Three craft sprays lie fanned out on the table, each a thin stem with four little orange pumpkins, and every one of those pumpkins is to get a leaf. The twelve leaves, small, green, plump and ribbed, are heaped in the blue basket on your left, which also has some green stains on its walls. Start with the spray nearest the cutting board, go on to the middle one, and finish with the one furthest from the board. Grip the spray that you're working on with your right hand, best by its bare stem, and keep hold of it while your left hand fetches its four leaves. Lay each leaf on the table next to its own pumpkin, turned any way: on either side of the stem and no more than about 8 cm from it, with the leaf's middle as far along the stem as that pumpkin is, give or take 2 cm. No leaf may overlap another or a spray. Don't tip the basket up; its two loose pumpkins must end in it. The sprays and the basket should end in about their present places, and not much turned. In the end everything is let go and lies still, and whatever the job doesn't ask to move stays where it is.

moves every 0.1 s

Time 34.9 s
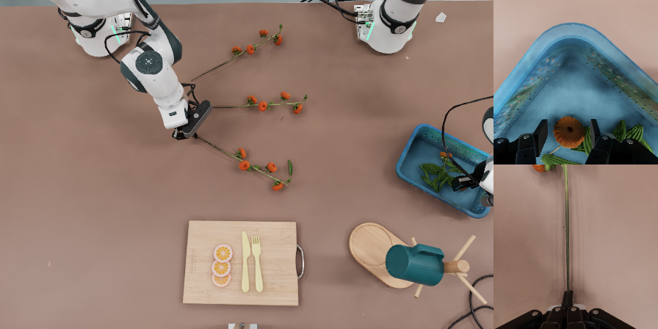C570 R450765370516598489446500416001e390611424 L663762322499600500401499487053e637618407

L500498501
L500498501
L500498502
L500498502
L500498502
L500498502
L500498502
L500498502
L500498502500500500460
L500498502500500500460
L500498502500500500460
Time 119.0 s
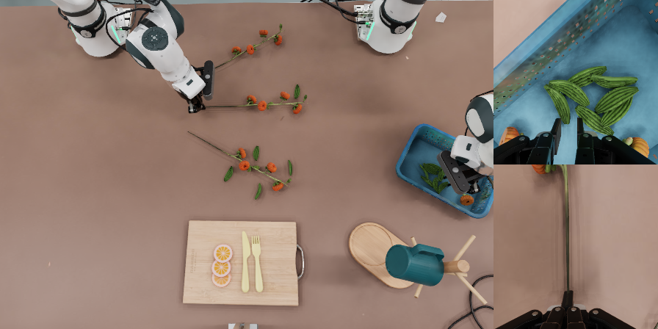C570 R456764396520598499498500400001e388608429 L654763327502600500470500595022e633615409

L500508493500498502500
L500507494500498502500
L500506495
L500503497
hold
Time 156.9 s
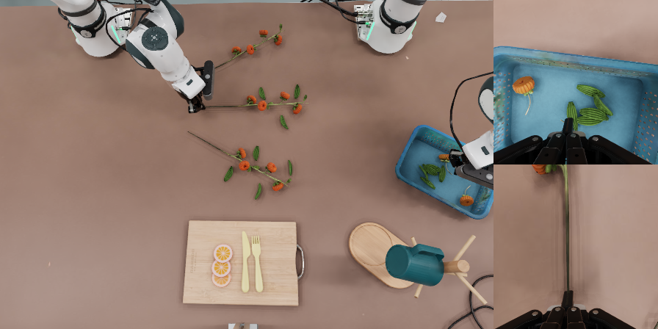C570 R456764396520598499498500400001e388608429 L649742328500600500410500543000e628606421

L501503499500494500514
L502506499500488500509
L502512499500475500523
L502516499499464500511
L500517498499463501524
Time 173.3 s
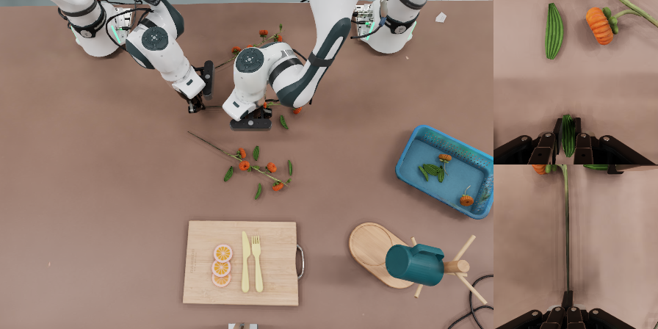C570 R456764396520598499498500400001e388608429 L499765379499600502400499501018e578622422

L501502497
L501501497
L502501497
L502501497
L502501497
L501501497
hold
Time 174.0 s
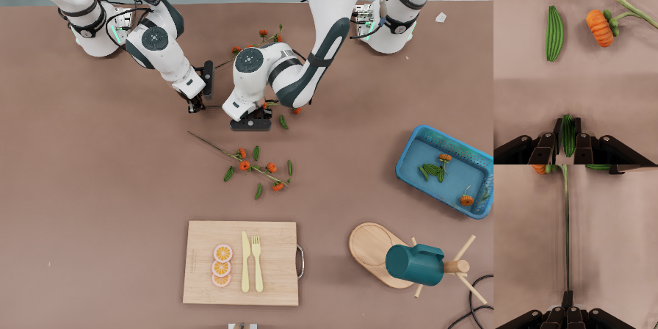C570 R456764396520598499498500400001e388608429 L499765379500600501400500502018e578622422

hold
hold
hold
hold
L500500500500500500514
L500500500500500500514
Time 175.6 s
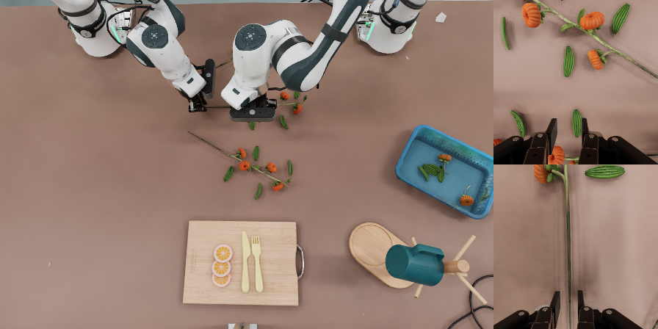C570 R458761396521598499497500400027e387606432 L503741372501600496400501502031e588611429

R491454513501493501507 L587471500505504501500
R484456522500488502500 L598485500505504501500
R477469535499482503500 L603492499505504502500
R473481545498478504500 L603494497503505502500
R472491550498475504500 L602494496502505503500
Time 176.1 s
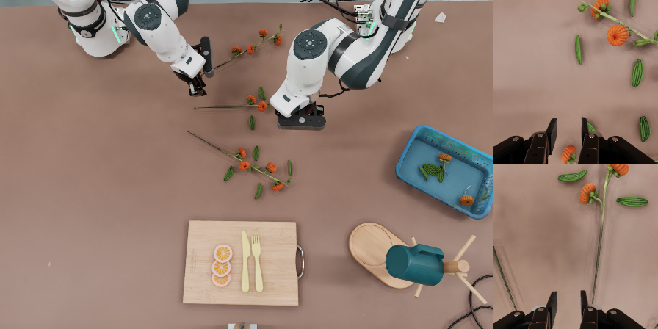C570 R458749407523597505515501401031e380599445 L538737364503600499400503507031e603602435

R472497550497473504500 L599493496502505503500
R474499545497475503500 L597492497502505504500
R476500541498478503500 L595492496502505504500
R481499532498484503500 L594493495501505504500
R485498525498489502500 L593493495501505504500
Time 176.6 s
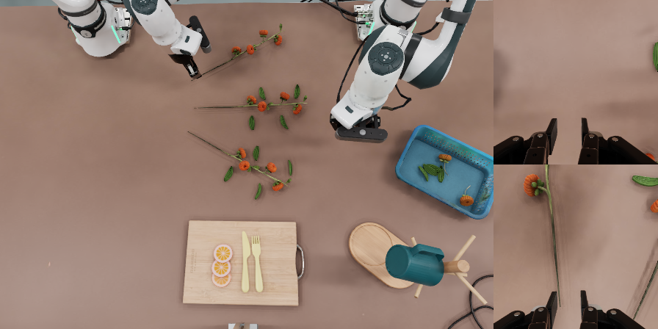C570 R452750423520598509542500409031e380597456 L575736355504600500401504513031e615598440

R489497517498493502500 L591494495501505504500
R491496511499495502500 L589494494501505504500
R492496506499497502500 L588495493500505504500
R493496503 L587495492500505504500
R494496502 L583496492500505505500
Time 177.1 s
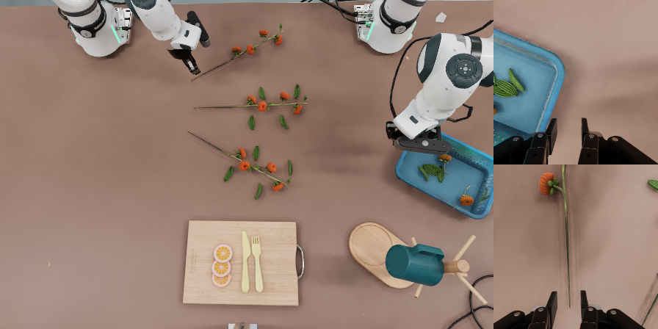C570 R451750427519598509545500411031e379596460 L609736348504600500402504518031e622597441

R494496502 L579496491500504505500
R494496502 L565495491500503505500
R495496501 L553497490500503504500
R496497500 L535499492500502504500
R497498499 L522502494501502504500
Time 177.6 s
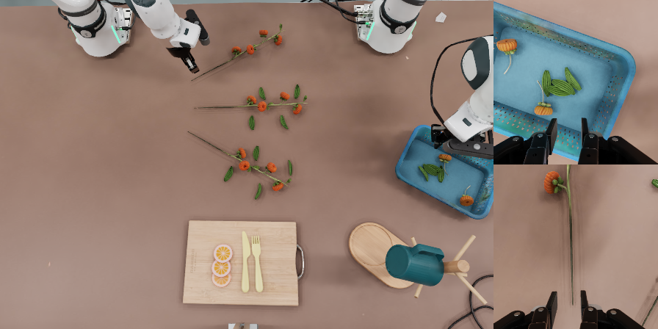C570 R450749427518598509547500412031e379596463 L639734344504600499402504522031e627597440

R498500499 L509503496501501504500
L503503498501501504500
L498502500501501504500
R501501499 L496502501501501505500
R502501499 L496501502501501505500
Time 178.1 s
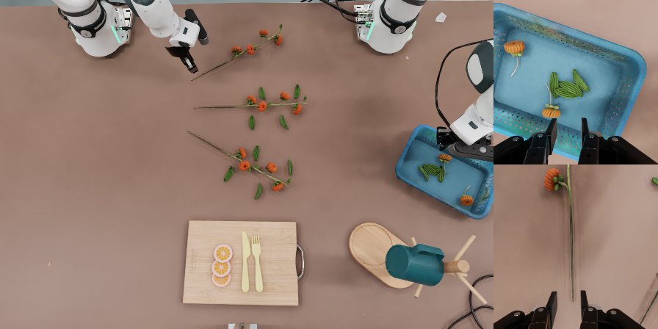C570 R449749427517598508547499412031e378596464 L641734342504600499403504522031e627598438

R502501500 L496501503501500505500
R502501501 L496501503501500504500
R503501501 L496501503501500504500
R503501501 L497501503501501504500
R503501501 L497500502
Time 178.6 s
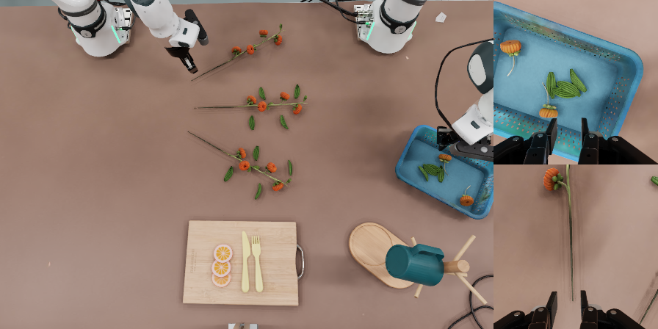C570 R449749427517598508546500411031e378596464 L641735343501600499403501522031e627598438

R503501501 L498500501
R503501501 L498500500
R503501501 L498499500
R502501501 L498500500
R502501501
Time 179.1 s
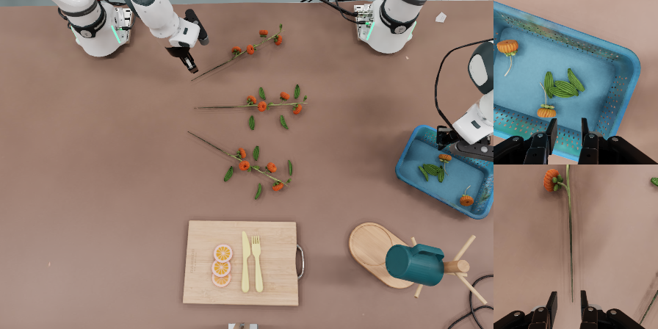C570 R449749427517598509547500411031e378596464 L640735343500600500403500523031e627598438

R501501500
R501501500
hold
hold
hold
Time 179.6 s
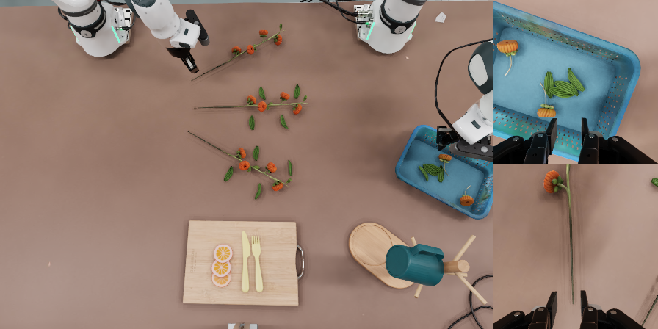C570 R450749427517598510546500411031e379596462 L640735343499600500403500523031e627598437

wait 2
R500508499 L499503494500497500500
R500516499 L498507488500495500500
R502527499 L496516474500488499500
R502536500500499500500 L495524462501481499500
R502537503 L495535458500478499500
R502535505 L495544458500478499500
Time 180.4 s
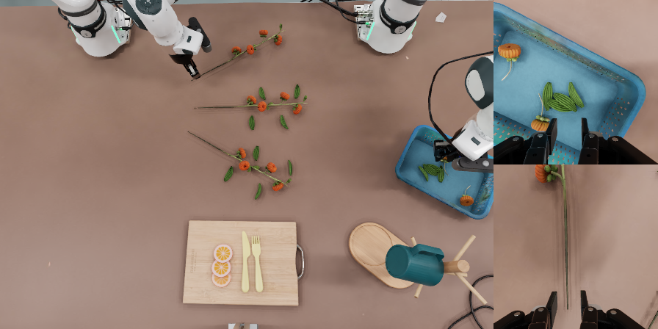C570 R450756426517598508547500412031e382598449 L639739337499600501400499509031e626601430

R503527507 L498552468500485498500
R506519507 L499554478500491498500
R507511506 L500548486499495498500
R507506504 L500540491499497499500
R505503502 L501528493498497499500
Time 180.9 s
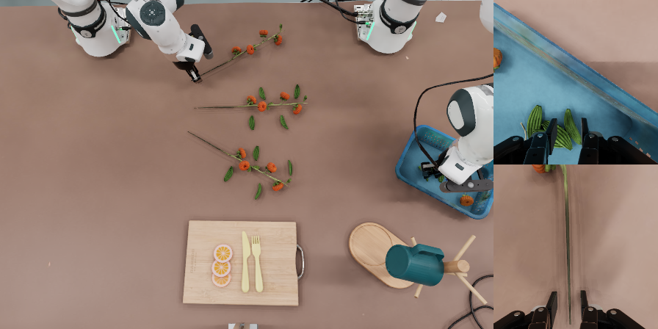C570 R451764427517598511547502412031e387603439 L638759330499600502400500497031e624611413

R503501502 L501520494498498499500
R502500501 L502513494498498499500
R502500501 L501509495
R502500501 L501506495
R501501502 L501505495
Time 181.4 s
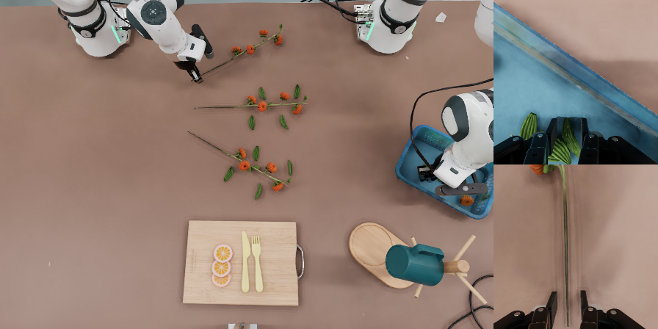C570 R451764427517598510547501412031e387603439 L638764330500600502400500497031e624614409

R500501503 L501503496
R498501502 L501502496
R497501501 L501500496
R497500500 L501500496
R497500499 L501500496
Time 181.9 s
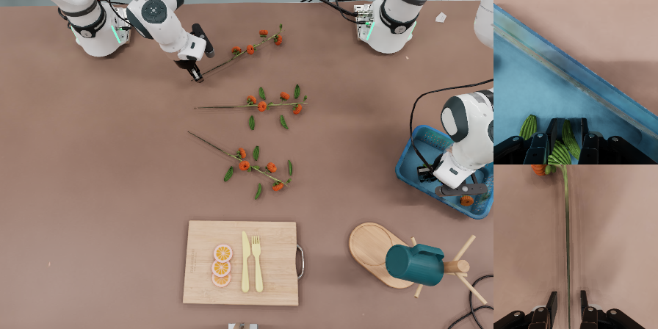C570 R452764428517598510547500412031e388603439 L638765329500600502400500496031e624615409

L501500497
hold
hold
hold
hold
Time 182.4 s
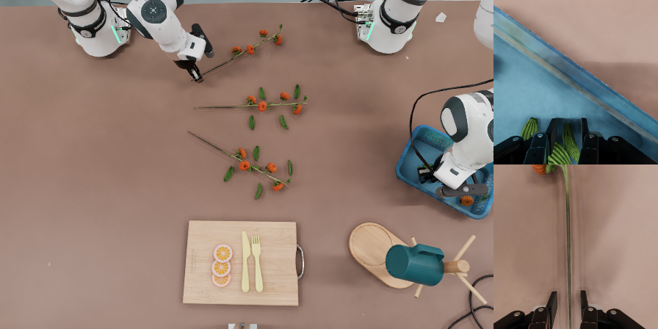C570 R451764428517598510547500412031e388603439 L638765328500600500400500495031e624615409

R500499499500500500470
R500499499500500500470
R500499499500500500471
R500499499500500500489
R500499499 L500499501500500500468
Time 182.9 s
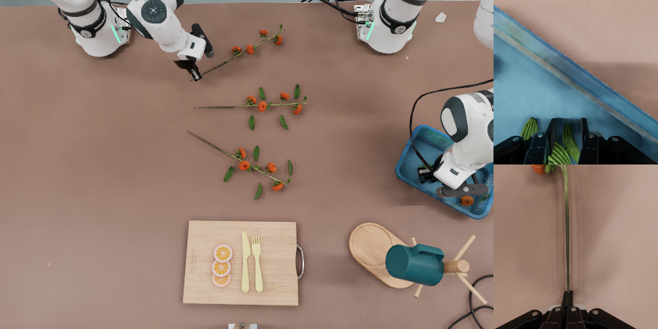C570 R451764428517598510547500412001e388603439 L638765328500600500400500495030e624615409

R500499499 L500499501500500500468
R500499500 L500499501500500500470
L500499501500500500486
L500499501500500500487
L500499501500500500488
L500499501500500500488
hold
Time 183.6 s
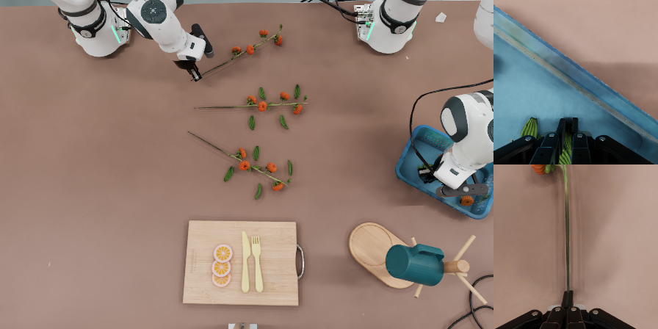C570 R451764428517598510547500412001e388603439 L638765328500600500400500495012e624615409

hold
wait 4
L500490501
L500481500
L499460501
L500442502
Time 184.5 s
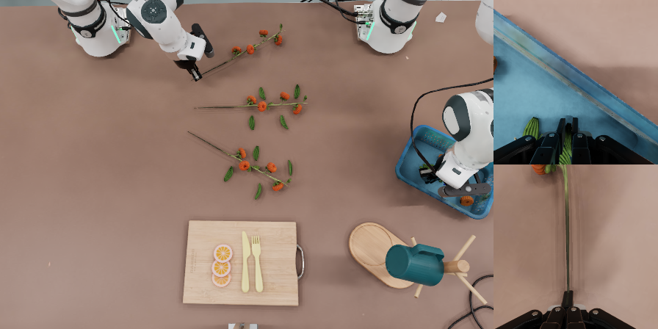C570 R451764428517598510547500412001e388603439 L638761327499600499400499494011e625613411

L500437505
L502439507
L503456509
L504473509502502498490
L504488508502502498490
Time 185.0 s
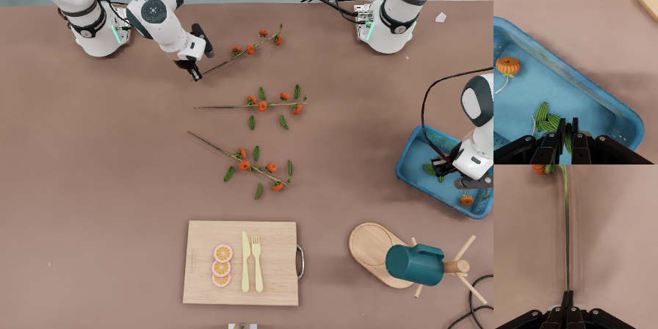C570 R451764428517598510547500412001e388603439 L637743327498600498400497494011e625605422

L504496507502502497490
L504499506502502497490
L504498505502502497490
L505497503502501497490
L505497503501501497490
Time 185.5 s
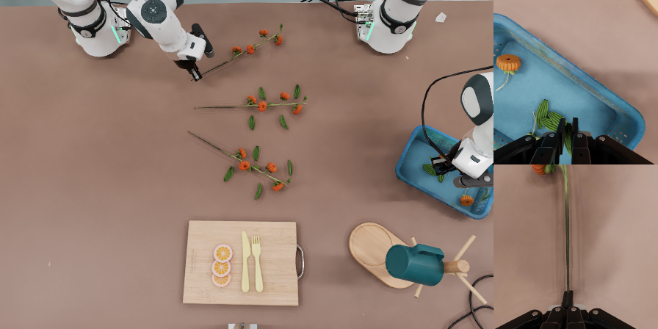C570 R451764428517598510547500412001e388603439 L637743328499600499400498495011e625605422

L504497502
L502497502
L501497501
L500498501
hold
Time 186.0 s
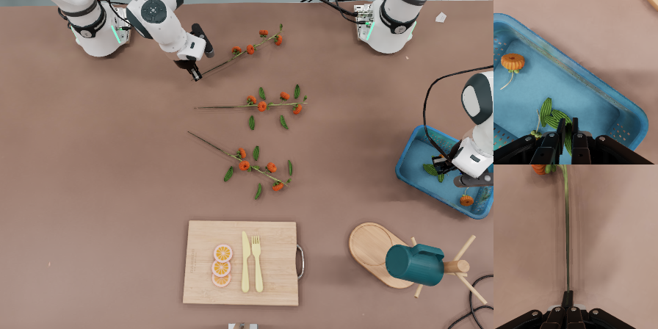C570 R451764428517598510547500412001e388603439 L638742328500600500400500495011e625605423

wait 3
L493500506
L485500511
L466498526500505500490
L450496538500509500490
L435494549499515501490
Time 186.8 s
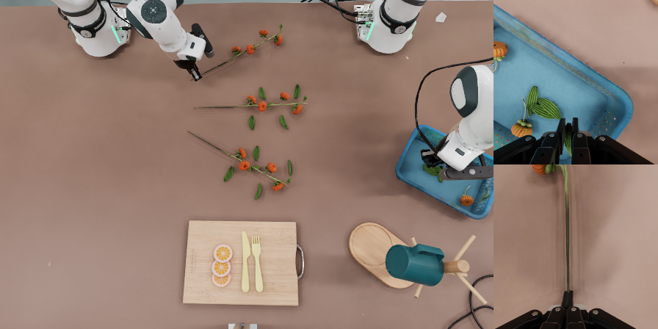C570 R451764428517598510547500412001e388603439 L632743334501600502400501499011e624603426

L428492554498519501490
L427491557497522501490
L429491557497524501490
L433492557497525501490
L435492556497527501490
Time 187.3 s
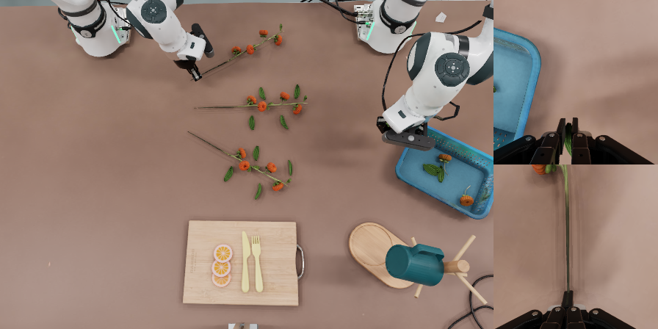C570 R451764428517598510547500412001e388603439 L604741355501600503403500525011e621597441

L438493555497529502490
L440493554498531502490
L442493555498532502490
L442493555498533502490
L442492557498533503490
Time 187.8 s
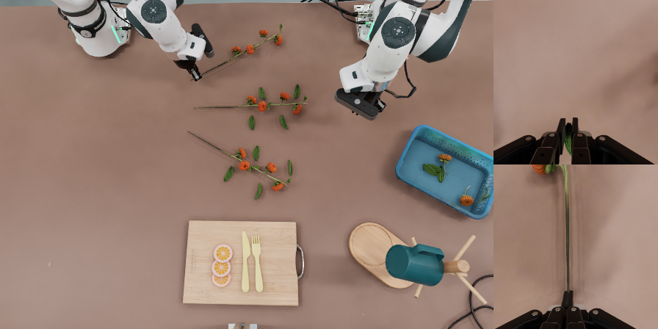C570 R451764428517598510547500412001e388603439 L579739379503600502422501563011e620595455

L443492558498533503490
L443492560499533504490
L444493561500533504490
L445493563500533504490
L447493564501533504490
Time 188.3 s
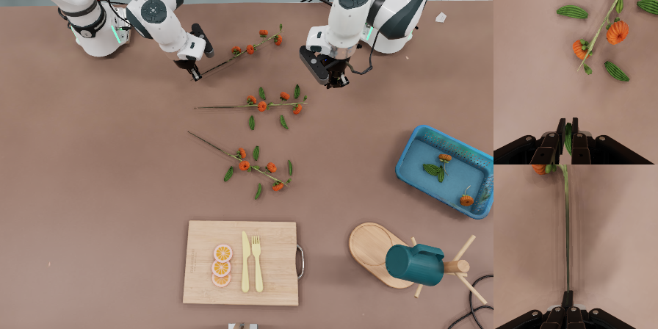C570 R451764428517598510547500412001e388603439 L561738400504600500452502588011e621594464

L448493566501532504490
L449493567501532504490
L451493569502532503490
L452493571502532503490
L452493573502531502490
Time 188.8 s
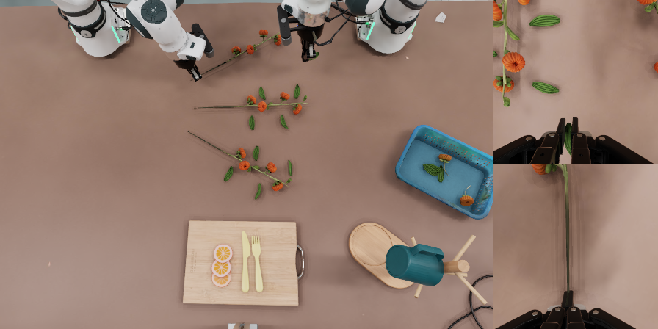C570 R451764428517598510547500412001e388603439 L543737428502600498496502600011e622594469

L451493575503530502490
L449493577503529502490
L448494580504528502490
L447498583505526501490
L446502586506525500490
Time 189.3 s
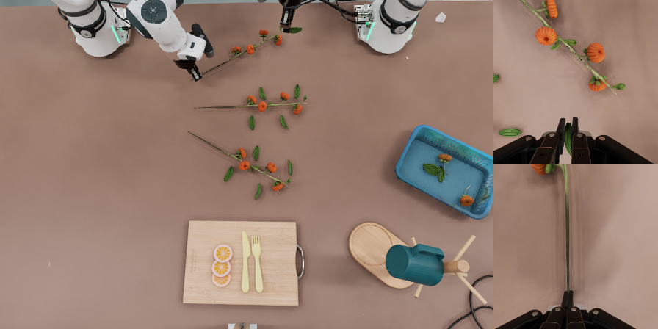C570 R451764428517598510547500412001e388603439 L528734456499600495531505595011e620595471

L448514584507523499490
L449525579506521498490
L456544566506515498490
L459558556507509499490
L468567542508504499490
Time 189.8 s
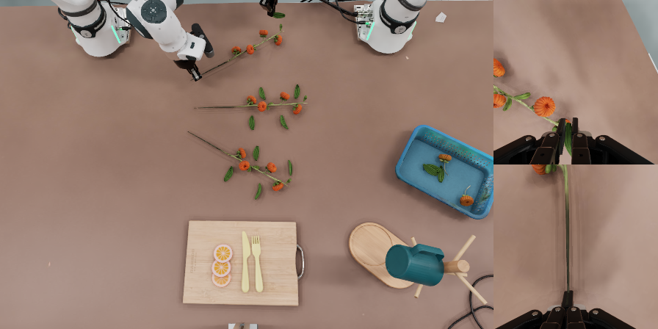C570 R451764428517598510547500412001e388603439 L517741476499600493551507586011e605596466

L475570531508501498490
L481560520508500499490
L483548514506499499490
L484533511505499500490
L484521510504499501490
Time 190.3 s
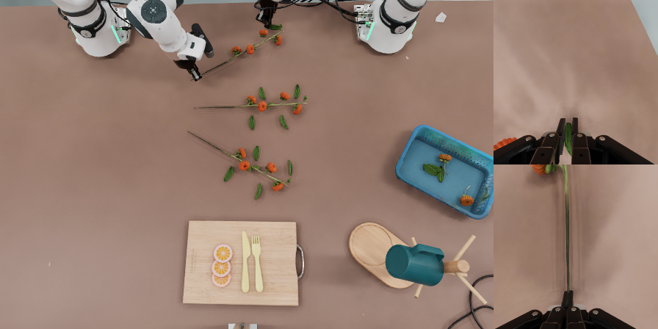C570 R451764428517598510547500412001e388603439 L515762482502600498553501585011e582606456

L485512510503499502490
L486508509503499502490
L487506509503500502490
L487505509503500502490
L487505508503500502490
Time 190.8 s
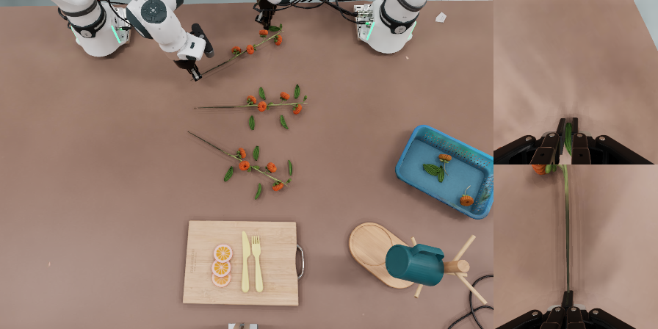C570 R451764428517598510547500412001e388603439 L515764482502600498553501585011e580607455

L488505508503499502490
L488505508503499502490
L490505508
L493505506
L496504503
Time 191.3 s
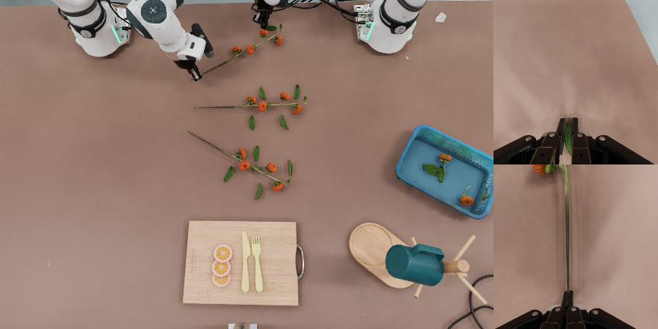C570 R451764428517598510547500412001e388603439 L512765484500600500552500585011e578609455

L498502501
hold
hold
L500499500500500500514
L500499500500500500514
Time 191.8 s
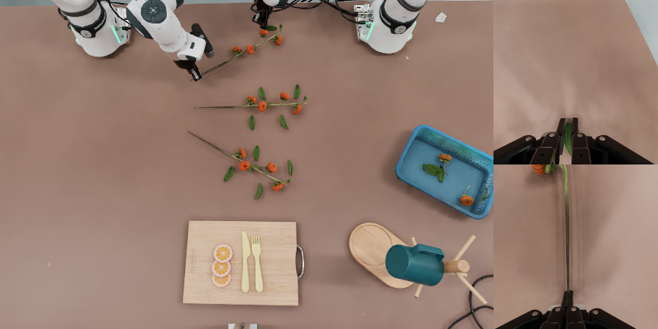C570 R451764428517598510547500412001e388603439 L511765484500600500552500585016e578609455

L500499500500500500514
L501499500500500500505
L501491500
L501482499
L502459498
